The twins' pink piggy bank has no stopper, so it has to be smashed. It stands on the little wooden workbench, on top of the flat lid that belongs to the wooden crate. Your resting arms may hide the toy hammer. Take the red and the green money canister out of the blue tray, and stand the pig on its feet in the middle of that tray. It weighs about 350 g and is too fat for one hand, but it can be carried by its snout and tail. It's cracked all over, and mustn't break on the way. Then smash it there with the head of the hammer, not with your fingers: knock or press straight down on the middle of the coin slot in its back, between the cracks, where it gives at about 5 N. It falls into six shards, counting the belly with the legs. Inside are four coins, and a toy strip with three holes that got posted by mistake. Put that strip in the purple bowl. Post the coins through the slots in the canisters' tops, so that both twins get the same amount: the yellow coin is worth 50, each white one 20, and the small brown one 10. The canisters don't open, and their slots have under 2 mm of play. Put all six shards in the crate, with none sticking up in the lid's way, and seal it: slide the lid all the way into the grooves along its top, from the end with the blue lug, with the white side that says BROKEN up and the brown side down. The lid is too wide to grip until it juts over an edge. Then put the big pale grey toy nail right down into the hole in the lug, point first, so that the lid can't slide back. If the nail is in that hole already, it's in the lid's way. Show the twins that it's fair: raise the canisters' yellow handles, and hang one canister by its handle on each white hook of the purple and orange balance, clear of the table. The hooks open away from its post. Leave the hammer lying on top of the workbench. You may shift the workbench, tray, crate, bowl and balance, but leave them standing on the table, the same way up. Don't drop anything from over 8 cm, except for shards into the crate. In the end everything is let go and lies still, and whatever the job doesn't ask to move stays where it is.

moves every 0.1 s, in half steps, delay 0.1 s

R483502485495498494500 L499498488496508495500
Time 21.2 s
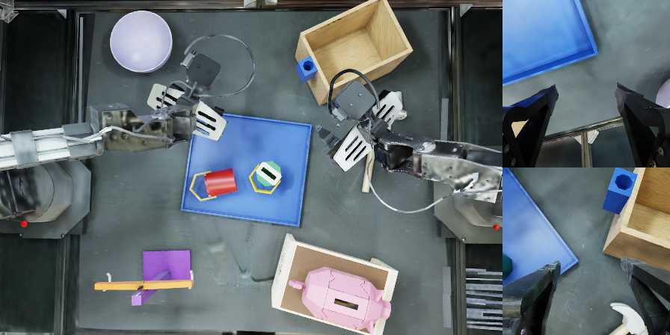C586 R532683291454575547570498572061 L466697299511592537411493544060

R465506469487498487500 L497498477493514491500
R443500453482498484500 L501490466489520483500
R431496442480496480500 L503488465490522480500
R438496447482496484500 L502488470491520482500
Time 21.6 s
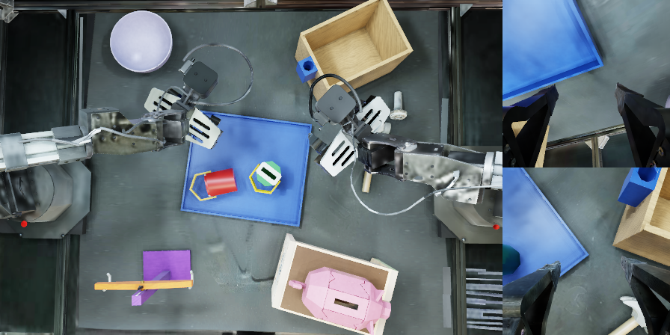C586 R527686286462583541569497572061 L465698294518593530416499554060

R437494446480498485500 L501488472492520481500
R434496442479498483500 L501488469493520478500
R441492447482496486500 L502488470494518479500
R441492445480496485500 L501490469498518478500
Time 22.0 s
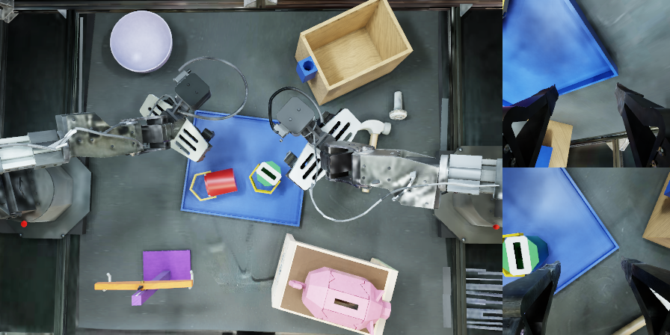C586 R518687277472591530568496574061 L465697287532592522425510565060

R434490442479496483500 L503490465500520477500
R441492447483496485500 L502490468500518480500
R441494447482496486500 L503488459503522478500
R439498446482496486500 L502490448506526472500
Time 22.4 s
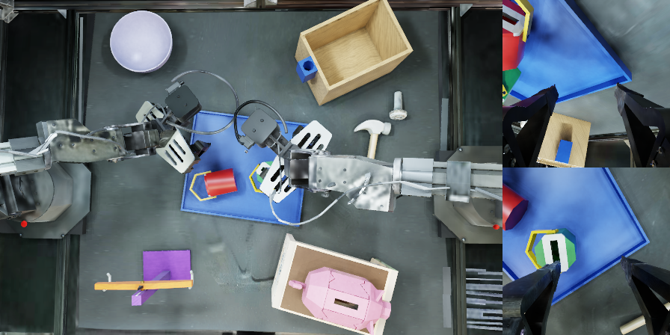C586 R510689269484597519566497575061 L464697282544588517435518574060

R458508459487496490500 L504488441512530470500
R479516473493496498500 L503490439515530470500
R486506486 L503490442516534475500
R488494491499498506500 L503492459515520483500
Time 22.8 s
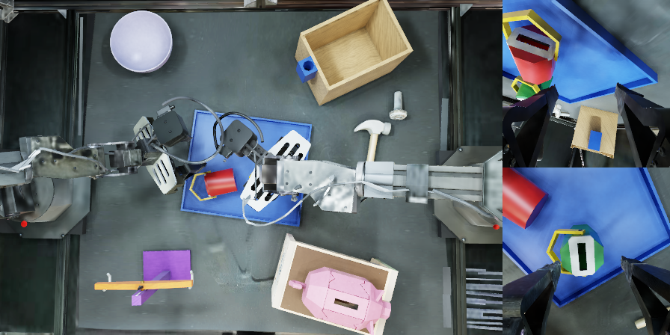C586 R505693264491599512565497576061 L463696273560579512454522586060

R491490492 L504492463514516486500
R492490493 L500496474510506490500
R491488495 L500494464513508487500
R491486492499498506500 L501492459518512484500
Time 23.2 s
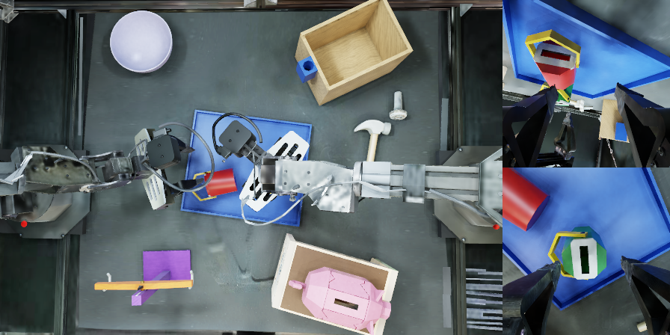C586 R504694264491599512565497576061 L464696267567573511468516593060

R492484493499498506500 L501494469513510487500
R492484493 L502500473515512490500
R495486494 L503504478518512494500
R495486494 L502508470519514495500
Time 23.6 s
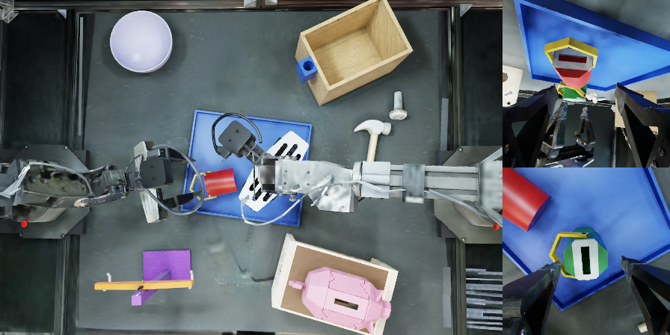C586 R504694264490599511565498576061 L464696262573567512477508597060

R493486495 L500508480512508496500
R495486497 L506508495505502496500
R497488500 L512506503
R497490500 L517508502503502498500
